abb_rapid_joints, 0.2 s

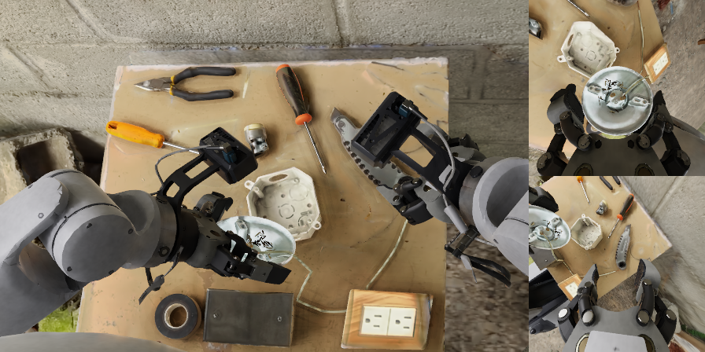R joints -55 -20 28 -114 -36 -8 26, 370 -163 143, 40 58 -71, 82 -57 0, 67. L joints 72 -61 -43 -110 43 12 -63, 281 11 94, 12 -51 -85, -57 -73 36, 115. Camera 106 -192 956, 29 22 -93, 9 -98 -20
T_ROB_R: MoveAbsJ [-54.6,-20.1,28.2,-114.4,-36.0,-8.2,25.7], vmax, fine, tool0;
T_ROB_R: g_MoveTo 67.1;
T_ROB_L: MoveAbsJ [72.4,-61.4,-42.7,-110.1,42.6,11.5,-63.1], vmax, fine, tool0;
T_ROB_L: g_MoveTo 115.0;

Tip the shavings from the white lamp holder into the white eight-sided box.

T_ROB_R: g_MoveTo 67.7;
T_ROB_L: MoveAbsJ [68.5,-66.4,-43.5,-105.8,40.5,18.0,-70.0], vmax, fine, tool0;
T_ROB_L: g_MoveTo 108.7;
